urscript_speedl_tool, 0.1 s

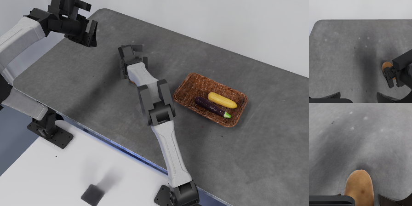R -91 869 788, 3 70 71, 100 -3 -2, 74. L -275 653 784, 35 67 65, 87 2 -49, 74. Camera 895, 0 81 59, 100 0 0

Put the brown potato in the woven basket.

speedl(in_tool([0.002, -0.001, -0.006, 0.00, -0.01, 0.04]), a=5) # right
rq_move(0) # right
speedl(in_tool([0.000, 0.000, 0.000, 0.00, 0.00, 0.00]), a=5) # left
rq_move(0) # left
